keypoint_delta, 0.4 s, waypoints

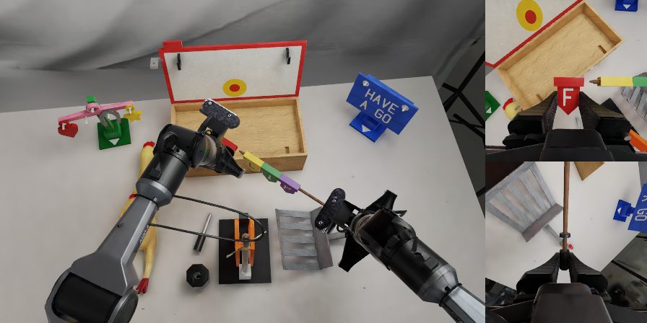R 237 735 201, 17 94 30, 54 -34 77, 14. L -50 729 367, 23 89 39, 81 5 -58, 35. Camera 899, 0 90 43, 100 0 0

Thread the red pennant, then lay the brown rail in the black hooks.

R500500500508495511492505489 L498488500468498523525501483
